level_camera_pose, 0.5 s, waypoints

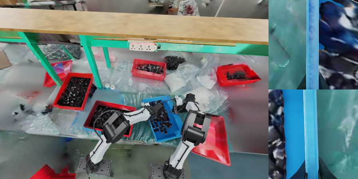R 339 849 482, -26 88 39, 96 20 19, 9. L 116 851 431, 1 89 46, 96 -13 25, 9. Camera 887, 1 77 64, 100 -1 0
R585712371474588539596520519009 L529713358501589546596487525009

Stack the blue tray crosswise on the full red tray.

R584698371473588539596520519000 L529698358502589545596485524000
